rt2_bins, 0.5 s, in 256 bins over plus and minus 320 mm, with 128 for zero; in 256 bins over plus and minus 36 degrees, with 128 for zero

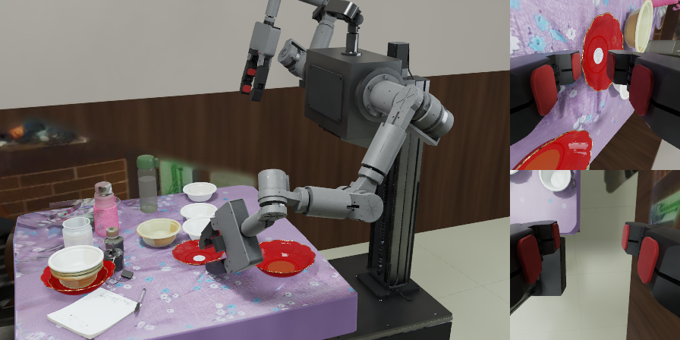R 172 -510 364, 27 -2 -96, -1 -100 2, 106. L 550 192 51, 15 -78 -61, 6 -61 79, 52. Camera 945 1678 881, -32 -88 -34, -94 34 0

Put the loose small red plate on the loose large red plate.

0 128 128 128 128 128 128 0 129 127 125 128 127 128 148
